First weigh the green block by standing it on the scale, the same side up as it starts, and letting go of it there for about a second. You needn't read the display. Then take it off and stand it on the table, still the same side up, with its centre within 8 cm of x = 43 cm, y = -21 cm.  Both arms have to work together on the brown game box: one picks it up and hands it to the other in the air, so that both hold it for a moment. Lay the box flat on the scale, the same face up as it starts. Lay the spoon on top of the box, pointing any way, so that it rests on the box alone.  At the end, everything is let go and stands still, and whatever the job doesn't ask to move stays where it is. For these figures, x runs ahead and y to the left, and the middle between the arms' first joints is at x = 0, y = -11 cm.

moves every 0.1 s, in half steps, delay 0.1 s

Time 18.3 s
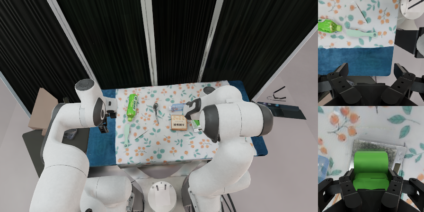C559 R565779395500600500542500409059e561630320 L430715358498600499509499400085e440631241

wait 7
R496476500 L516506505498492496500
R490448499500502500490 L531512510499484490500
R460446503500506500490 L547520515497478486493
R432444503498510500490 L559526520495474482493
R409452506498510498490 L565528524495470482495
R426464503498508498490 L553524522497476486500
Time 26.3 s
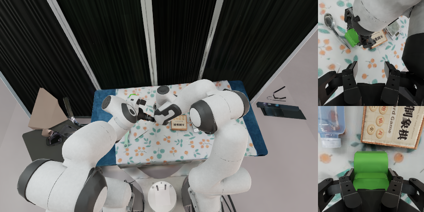C559 R504784401501600500511500401062e553639335 L487739376555582514576457451051e439623271

R498500498500500500519
R498500498500500500511
hold
hold
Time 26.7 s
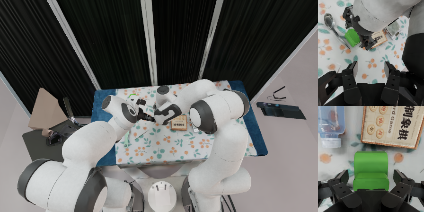C559 R504784401501600500511500401084e553639335 L487739376555582514576457451051e439623271

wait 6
R498474498
R498448498
R504418494502494500500
R509394491506488502500
R500500500500500500500 L500500500
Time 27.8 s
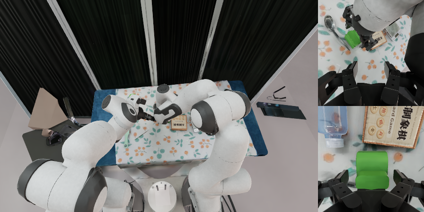C559 R504781402500600500511500401084e554638334 L487738377556582515576457451051e439623271

R500500500 L500500500500500500500
R506518498 L498504498
R504518498 L496502498
R504514502 L496498500
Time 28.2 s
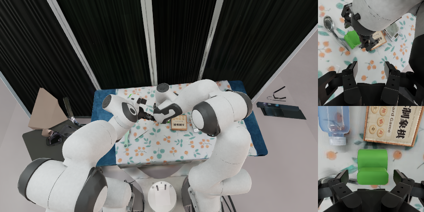C559 R504779401500600501511501401084e555637333 L488738377556582515576457451051e439623271

R504510504 L496496500
R504508504 L496494502
R506506504 L496492502
R506506504 L498492500
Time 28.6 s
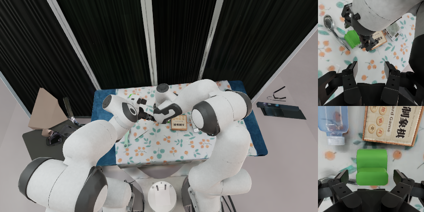C559 R503780401500600500511500401084e555638333 L488739377555582515576457451051e439623272

R506506502 L498492500
R504506502 L498492500
R504504502 L498494498
L498494498
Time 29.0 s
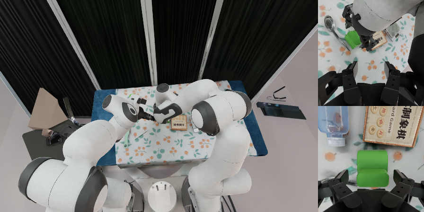C559 R504780402501600500511500401084e555638333 L488739377555582515576458451051e439623272

L498494496
L498494496
L498496496
R508476501502496502500 L498496496
R518452499502494504500 L498496496
R532446494503480510492 L498496496
R545446485503468516492 L498502494
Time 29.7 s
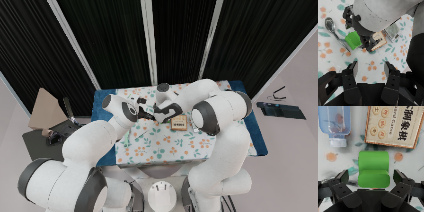C559 R504779402500600500513500401083e555637333 L488737378556581516576458450051e439623271

R558452476505458520487 L497514492
R564458472509456523493 L493524491
R564464468511454523488 L493526491
R564468468511452521493 L492522495
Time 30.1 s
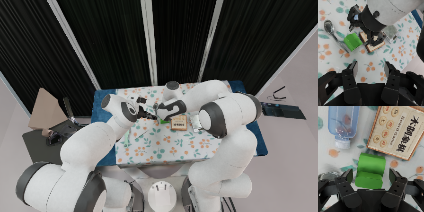C559 R510775401489599499532503405069e561634329 L488735377556581516576458450051e439623269

R562470468513452519485 L494516502
R564472468513452519491 L496508504
R564476468517452517484 L496502506
R568480468521452515492 L497498508
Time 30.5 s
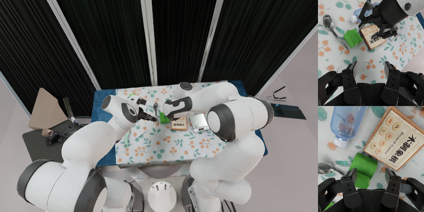C559 R516772398477597498554511416054e567632324 L488738376556582515576457451051e439623270

R570488469525454512488 L497496508
R572494467530456508500 L499496508
R572500465532458504495e492478445 L500498506
R572504465536458502500e497480452 L498500504
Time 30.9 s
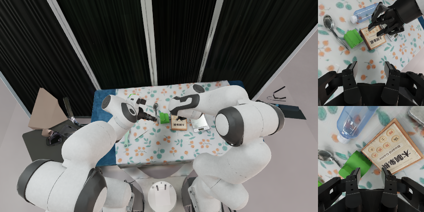C559 R523770396466594502570527433041e572630318 L488738376556581515576457451051e439623270

R573510463538462499500 L521502511500496498500
R573514463540464497500 L545502517500492496500
R567518462538470497500 L575504525499486492491
R557518464534474498500 L596508526497480488491
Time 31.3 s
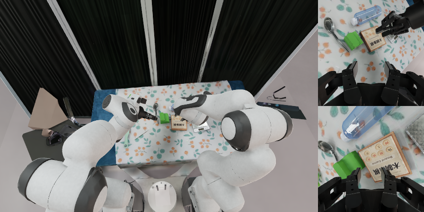C559 R531770393463592513580539455039e577629314 L489737378556581517576456452050e440623272

R544516467532478502500 L604512527495480488494
R538514468530478504495 L594534526495478486500
R536514468530476504495 L584554526493476486500
R536512468530476504500 L573568525495476486500
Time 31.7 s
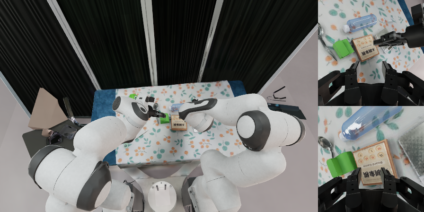C559 R537771391461589523584545471036e589632313 L503739382560577521578450461042e443623279

R536512468530478504500 L555584522495478488493
R536512468530478504500 L543594519497480488493
R536514468530478504500 L535598516499482490495
R530512470524482504500 L529596516499484490500
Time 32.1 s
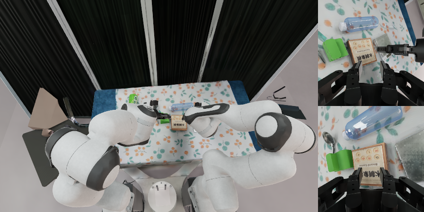C559 R542772390456584531586550488034e604639311 L510750384563573526577443472035e447625292

R524510472518486503500 L527586514501486492500
R518508475514490501500 L525572514500488494500
R518508477510492499500 L523556512500490496500
R518508475508494497500 L521544509502492496500
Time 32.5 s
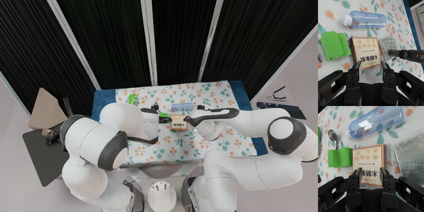C559 R544773389451580535585553497034e614645308 L513762385564571530577439479035e451629304

R518510475506496496500 L518530507502494496500
R518510475504498494500 L516524505502496496500
R518510475504498494500 L514518505
R518508477502498494500 L514516505502496496500
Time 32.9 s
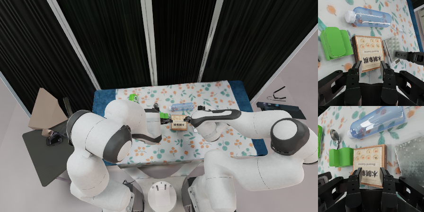C559 R544773389450578536584554500034e617647307 L514768385564570531577438482035e453631310

R518510477502498494500 L514516505502496494500
R515508479 L516518505504496494500
R511506485 L516516505504496494500
R507502492 L514510503
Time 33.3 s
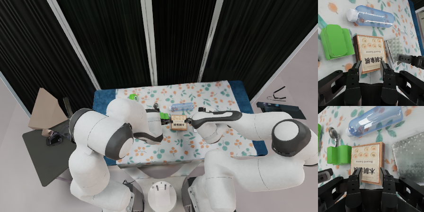C559 R545774386451579537585553501034e617647306 L514770386564570533576437484035e454633312

L512504503
L512500503
L512496503
L512496503
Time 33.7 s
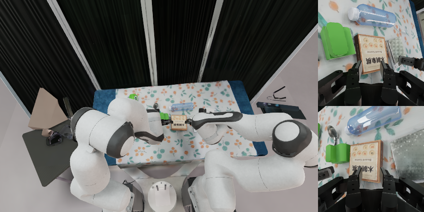C559 R546774385451579537585552501034e617647305 L515772386564569533576437485035e454633313

L510498501
L506500500
hold
hold
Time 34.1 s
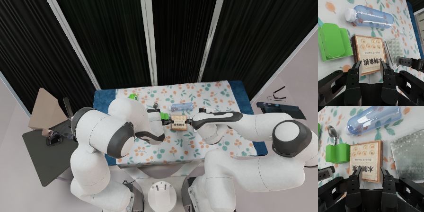C559 R546774385451579537585552501034e617647305 L516771386565568534575436483035e454634313

hold
hold
hold
hold
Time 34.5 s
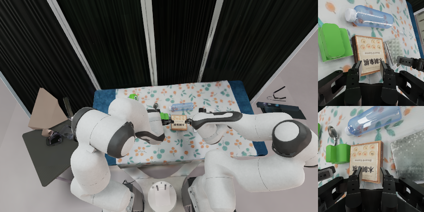C559 R546774386451579537585552502034e617647305 L516771386565568535575436483035e455634313

hold
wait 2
R496520502 L502518502
R494534506 L504534502
R494538506 L506538504
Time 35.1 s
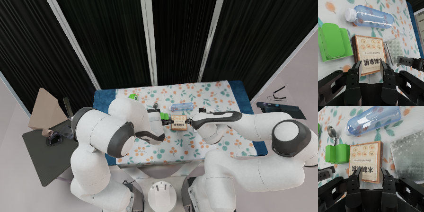C559 R546774386452579537586551502034e617647306 L516772386565568535575436483035e455634314

R491540507500498502500 L506542504
R489536507 L506540504498498502500
R491534507 L506534504
R491532507 L506528504
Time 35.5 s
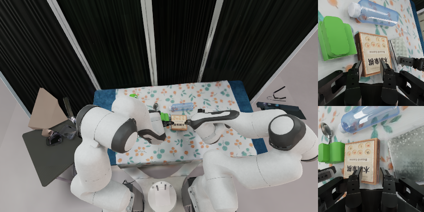C559 R546779386453581535586551501034e617649311 L517778386565568535575436484035e456637318

R491524507504498504500 L506518504
R492524505504498504500 L504516504
R492524505504498502500 L504516502
R492526503 L504518502
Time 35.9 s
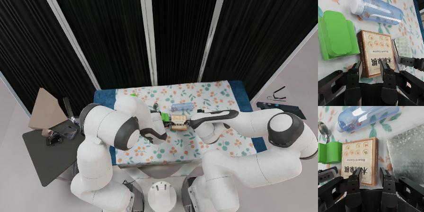C559 R546782387452581535586551500034e618652314 L517781387564568535576437485035e457639321

R490528503 L504520500
R490522503504498504500 L504516500
R492518503504498504500 L504510502
R494514502504498504500 L502504502
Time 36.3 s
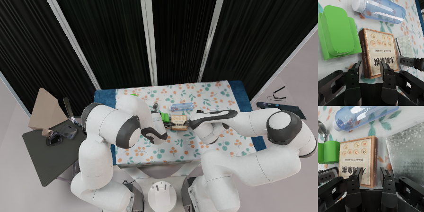C559 R545784387452581535586551500034e619654316 L518783387564568535576437485035e458640322

R496512502504498502500
R496512502
R496512502
R494510502
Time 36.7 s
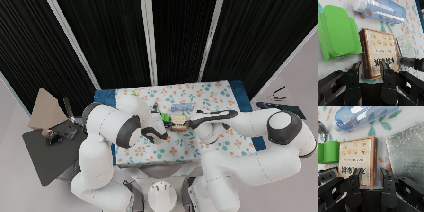C559 R545784387452580535586551501034e620655316 L518784387564568535576437485035e458641323

R494508502
R496504502
hold
hold
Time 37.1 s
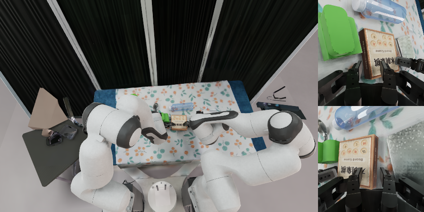C559 R544786387451579536585552502034e622658317 L518784387564568535576437485035e458641323

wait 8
L506500498
L510502499
R494498498 L514504499
R486498497 L516506499
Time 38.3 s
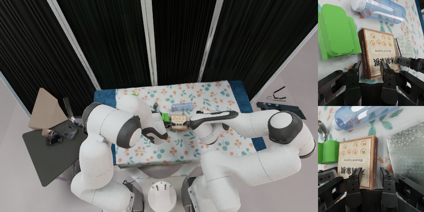C559 R544786387451579536585552502034e622659318 L518784387564568535576436485035e459641323

R480498497 L516508501
R476498496 L516510501
R482494497494506502500 L510506503494498502500
R488490497486510501500 L506500504488494501500
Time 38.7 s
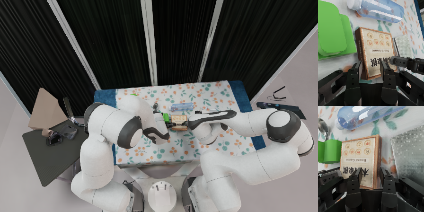C559 R542785387451579536586551504034e621658319 L521784387565568535575436485035e460641323

R492484499474518500500 L504490504474488502500
R492476499462522497500 L504482504462482503500
R494470502454524497500 L504474504456480503500
R496466502450526495500 L502466506454476503500
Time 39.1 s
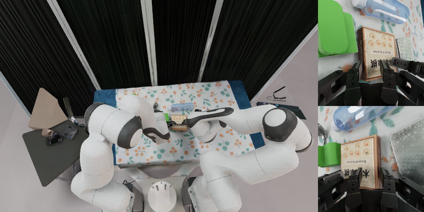C559 R542784388453583532585552491034e614652320 L521783387562572531576435496035e459641323

R496464500448526493500 L502464504454474501500
R496466496448528493500 L500462502454474501500
R497466492449528491500 L500462498454474503500
R497468488448530493500 L500462494454474503500
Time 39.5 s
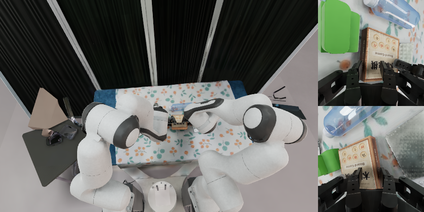C559 R542780389458589517584545470034e593637319 L521780388559578520576438520035e457640323

R497472484448530495500 L501462488454474503500
R497472482450530495500 L499462482454474503500
R497476482450530497500 L500462476454474501500
R495478482450530499500 L498462476452474501500
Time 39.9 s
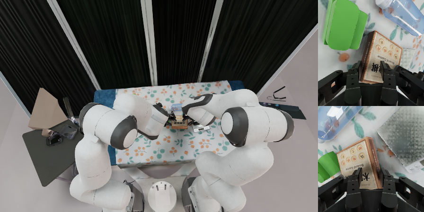C559 R543776388464593501580532449034e576629316 L521777389556582509573446542035e456639321

R493480482448530501500 L494464476452474501500
R491482481448530501500 L494464476452474503500
R493484484448530501500 L493466478454474505500
R491486485448532501500 L495468482454476505500
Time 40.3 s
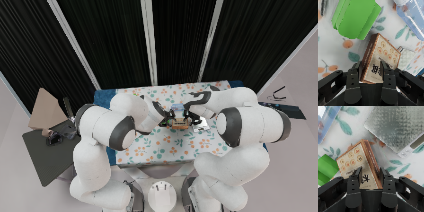C559 R544773385466593485572516433034e573629315 L520774386557582496566458563035e454637320

R491488489448532503500 L495470488454476505500
R490490493448532503500 L494474496454476505500
R492492499448530505500 L496476502453474507500
R492492503448530505500 L495478508453476507500
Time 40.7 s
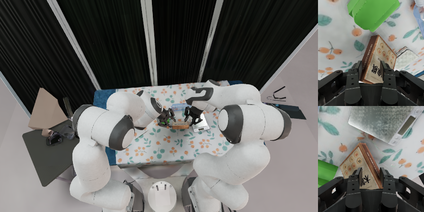C559 R544770384465589470562497421034e575630318 L519771384558580483557475578035e453637319

R491494507448530505500 L497482512453476507500
R491494509446530504500 L497486514453476507500
R489498511446530504500 L497494518453476507500
R491500511446530504500 L497498518451476507500
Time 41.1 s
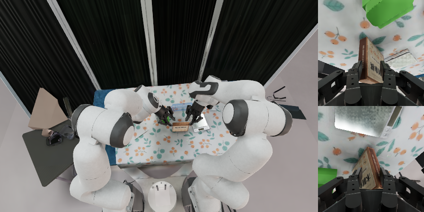C559 R545768384461581457549478416034e581635325 L519768384560575473547494588035e452638321

R491504513448530503500e547566573 L497502522453478507500
R489506515450528503500e543568571 L496506526455478507500
R487508515458522503500 L496506524464484506500
R487506513464518506500 L497508522470486506500
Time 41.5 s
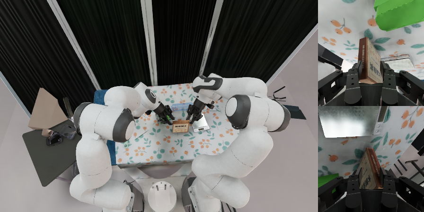C559 R546768386455572446537460416034e586641332 L518768386563569464537514592035e452641326

R487504511468514506500 L499506520474488506500
R487502507474510506500 L499502514480492507500
R486500505482506505500 L501500510486496505500
R484498501486504505500 L501498508492498505500
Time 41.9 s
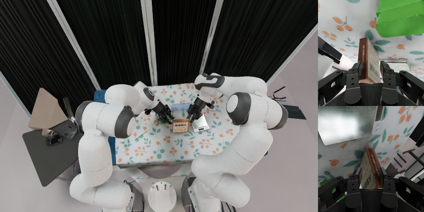C559 R546770388451566442531451418034e589646337 L518769388565565461532524592035e451644330

R484496499488502505500 L500496506494500506500
R484494497490502505500 L502496504494500506500
R484496497490500505500 L502496504494500506500
R486498497492502505500 L502496506496500504500
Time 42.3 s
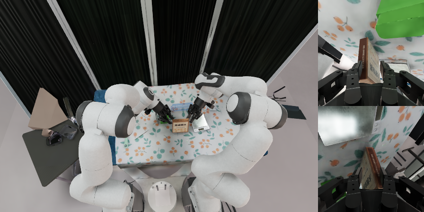C559 R546769388451564441530449419034e590647338 L518769388564565460531526591035e451645330

R488500499494502504500 L504498504
R490500499 L506498502
R492498499 L508498499
R494498500 L510498499
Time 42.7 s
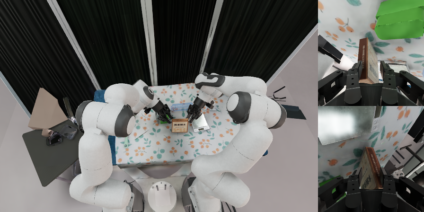C559 R545770388450561439531447421034e591649339 L517769389563566459531527591035e451645331

R494496500 L510498499
R494496502 L508498499
R492496501 L508498499
R492496499 L508498499
R492498499 L508498497
R492498499 L508498497
R492498499 L508498497
R492500499508500501500 L508502499506500498500
R492504501514500501500 L508504499514500499500
R492508501522500501500 L508508499520500499500
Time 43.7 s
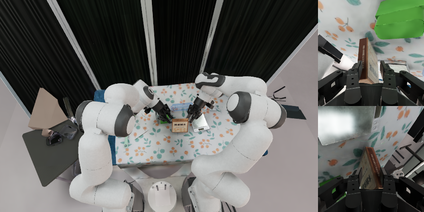C559 R546770388450561439531447421034e591649339 L517769389563566459531527591035e451645331

R492510501528500500500 L508510499528500500500
R492508495530500500500 L507510492528500498500
R491504491530500500500 L507506488528498498500
R491500489524502502500 L505500488522498497500
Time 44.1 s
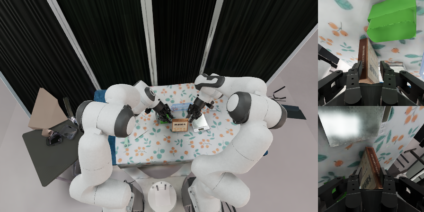C559 R546772390450566444532454417034e590648338 L517771390562569464532520593035e451645331

R489498489518502501500 L503500488518498497500
R491496489514504501500 L501500490514498497500
R493498491512504501500 L499500490512496499500
R495498492510504503500 L497500492512496499500
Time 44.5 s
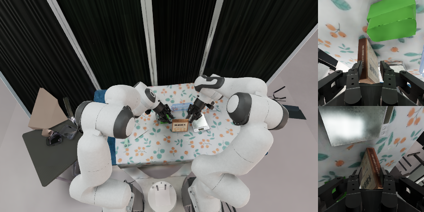C559 R546772389451569447532457415034e590646336 L518771390563570466532516593035e451644329

R497498492510502503500 L495500492510498499500
R499498492510502503500 L489500491510498499500
R501498492510502503500 L484500493510498499500
R501498492510502503500 L474500492510498499500
R501498492510502503500 L462500492510498499500
R501498492510502503500 L454500493510498499500
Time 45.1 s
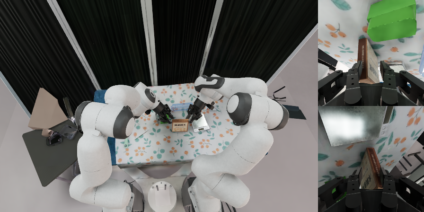C559 R546772389450569447531458415034e589645336 L517771390563570467532515594035e451644329

R503498492510502501500 L450500493510498499500
R507500492510502501500 L449500491510498499500
R511500493506500498500 L451500491510498499500
R510500495 L451498489508500501500
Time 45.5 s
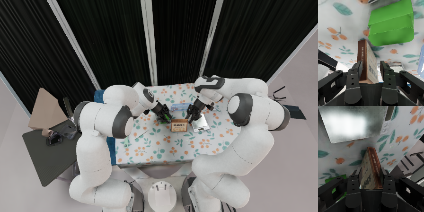C559 R545772389449570450531461413034e589644334 L515771390564570468531515594035e450643329

R508498499 L451496489508500501500
R506498502 L451496489508500501500
R504498504 L455496487508500499500
R504500504 L459496485508502499500
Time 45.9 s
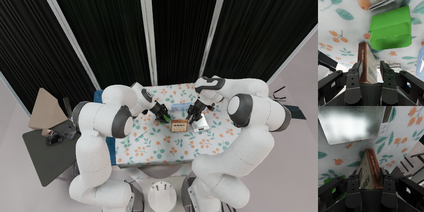C559 R546772388449571451531462413034e589643333 L512772391564570469530515594035e449643329

R502502504 L463496486508502499500
L467496484508502501500
L467496484508502501500
L467496484506502500500
